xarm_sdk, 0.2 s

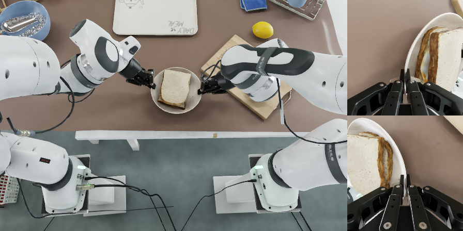R 278 -118 56, 3 58 -81, -6 -81 -58, 6. L 304 69 55, -11 -56 -82, -15 -81 57, 5. Camera -140 7 901, 36 -2 -93, -1 -100 2
right.set_servo_cartesian([278.1, -118.3, 55.7, -144.5, 0.6, -3.7])
right.set_gripper_position(62)
left.set_servo_cartesian([303.6, 68.8, 55.1, 145.3, 0.5, -10.5])
left.set_gripper_position(47)

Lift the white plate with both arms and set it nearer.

right.set_servo_cartesian([288.5, -118.2, 31.8, -145.9, 0.0, -4.7])
right.set_gripper_position(0)
left.set_servo_cartesian([313.5, 69.8, 30.9, 146.0, 0.0, -9.9])
left.set_gripper_position(0)
